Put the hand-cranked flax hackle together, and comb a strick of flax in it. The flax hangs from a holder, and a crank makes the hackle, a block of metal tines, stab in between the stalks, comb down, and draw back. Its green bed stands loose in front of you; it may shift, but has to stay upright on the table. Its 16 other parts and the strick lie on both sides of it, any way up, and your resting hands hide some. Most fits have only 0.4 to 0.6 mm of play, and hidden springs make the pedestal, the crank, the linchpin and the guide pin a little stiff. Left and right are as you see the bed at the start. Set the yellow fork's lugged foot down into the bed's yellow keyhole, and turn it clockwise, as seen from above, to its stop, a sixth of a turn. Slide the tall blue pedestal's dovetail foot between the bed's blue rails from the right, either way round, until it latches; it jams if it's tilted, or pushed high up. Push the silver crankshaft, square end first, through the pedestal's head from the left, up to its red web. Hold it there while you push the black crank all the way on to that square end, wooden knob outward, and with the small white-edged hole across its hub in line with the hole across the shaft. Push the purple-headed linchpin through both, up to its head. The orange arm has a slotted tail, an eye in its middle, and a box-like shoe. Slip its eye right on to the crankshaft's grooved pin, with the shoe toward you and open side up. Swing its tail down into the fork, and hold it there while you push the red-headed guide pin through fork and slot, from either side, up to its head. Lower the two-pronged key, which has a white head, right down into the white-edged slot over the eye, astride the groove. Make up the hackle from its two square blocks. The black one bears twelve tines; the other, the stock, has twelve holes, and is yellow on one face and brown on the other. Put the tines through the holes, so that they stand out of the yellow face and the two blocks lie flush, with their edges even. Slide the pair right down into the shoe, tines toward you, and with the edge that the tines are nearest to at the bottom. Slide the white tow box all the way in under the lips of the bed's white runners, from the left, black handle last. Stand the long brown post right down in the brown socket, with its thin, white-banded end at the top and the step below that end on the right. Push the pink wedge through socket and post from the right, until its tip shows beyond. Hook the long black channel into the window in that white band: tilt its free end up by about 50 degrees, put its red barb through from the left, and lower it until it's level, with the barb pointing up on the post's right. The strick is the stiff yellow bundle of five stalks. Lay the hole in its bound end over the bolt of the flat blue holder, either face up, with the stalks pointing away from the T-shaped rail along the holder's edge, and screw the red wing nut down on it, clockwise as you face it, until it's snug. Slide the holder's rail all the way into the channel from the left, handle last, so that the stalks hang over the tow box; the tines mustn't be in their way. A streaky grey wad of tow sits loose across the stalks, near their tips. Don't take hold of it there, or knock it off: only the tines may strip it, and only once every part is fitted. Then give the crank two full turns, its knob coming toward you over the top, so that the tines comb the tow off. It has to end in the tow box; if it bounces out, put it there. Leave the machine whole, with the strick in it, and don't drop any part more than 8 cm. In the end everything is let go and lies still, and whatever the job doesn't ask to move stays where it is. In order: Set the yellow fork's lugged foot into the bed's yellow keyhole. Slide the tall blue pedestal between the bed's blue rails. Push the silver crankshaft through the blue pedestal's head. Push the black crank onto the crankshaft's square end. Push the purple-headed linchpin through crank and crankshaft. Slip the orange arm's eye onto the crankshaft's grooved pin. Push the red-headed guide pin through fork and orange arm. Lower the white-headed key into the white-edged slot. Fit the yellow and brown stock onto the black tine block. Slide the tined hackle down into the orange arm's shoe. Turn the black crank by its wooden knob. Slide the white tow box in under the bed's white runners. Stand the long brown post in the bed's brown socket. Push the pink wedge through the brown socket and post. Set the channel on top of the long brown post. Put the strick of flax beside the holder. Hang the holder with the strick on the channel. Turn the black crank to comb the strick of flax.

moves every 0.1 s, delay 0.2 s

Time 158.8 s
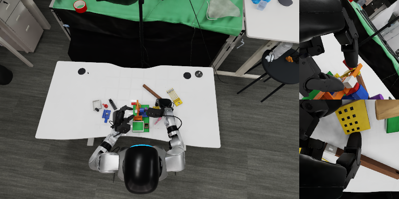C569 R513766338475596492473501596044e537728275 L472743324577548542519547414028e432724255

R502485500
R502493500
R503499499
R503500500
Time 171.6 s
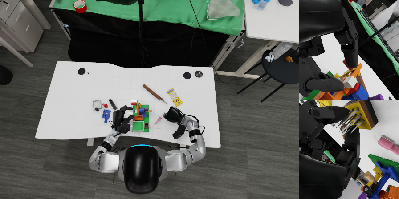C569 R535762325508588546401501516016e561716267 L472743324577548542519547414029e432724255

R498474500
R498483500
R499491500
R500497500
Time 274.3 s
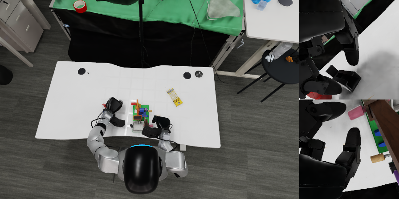C569 R507760308464593504491492599028e539731246 L439768343462582542427501431038e432714281

L494506501499500501464
L494505498499499501464
L498505496498500501477
L499504496498500501482
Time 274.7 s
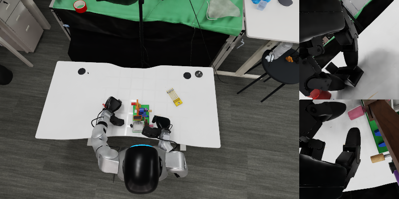C569 R507760308464593504491492599028e539731246 L438769345461581544427502432022e435714283

L499505496498500501482
L499504496498500501482
L499495493
L500486490
L505478490
L509473496
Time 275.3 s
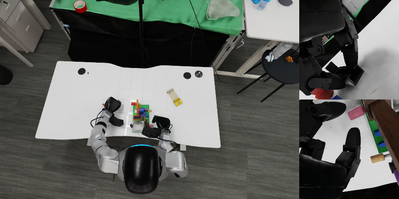C569 R507760308464593504491492599028e539731246 L436769342459582540427498431022e432713281

L508480500503500497490
L505489502502499497490
L502494503
L499495503
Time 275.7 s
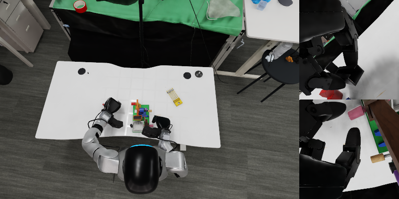C569 R507760308464593504491492599028e539731246 L438763340461582542426499433022e426711277

L499495503
L498495503
L499496503
L499498501
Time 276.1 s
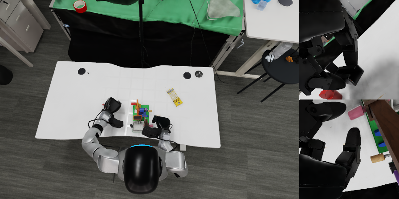C569 R507760308464593504491492599028e539731246 L438762340461582542427499432022e426711277

hold
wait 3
R505484499499499500500 L506491494495498490490
R511469498499498499500 L513483489490496481490
R512455498496490497500 L519477485486495473490
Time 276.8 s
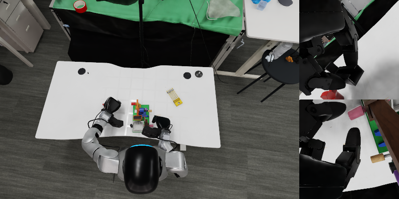C569 R507759308464593503490493599028e541731247 L438761340462583540428501431022e425709276

R509450498492482496500 L524476484486495470490
R506450497488477495500 L524475484486495470490
R504454494486476495500 L524474485486495470490
R503456493485475495500 L523473485486495470490
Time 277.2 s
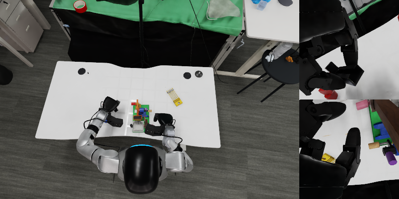C569 R510743308470595489470502596028e548728257 L443754335488597523436510424022e420706273

R504457493484475494500 L521472485486495470490
R505458494485475494500 L522472485487495470490
R505460495485477495500 L522472485487495470490
R506467496487481496500 L521471485487494470490
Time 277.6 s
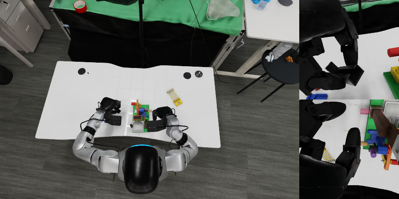C569 R510727305485593466442520579028e553720274 L449745329521598506448517416022e418704269

R505471498489484497500 L519471486487494470490
R504482500493492498500e508476514 L519471486487494470490
R503490502496498500500e511480506 L519471486487494470490
R502497502 L519471485486494470490
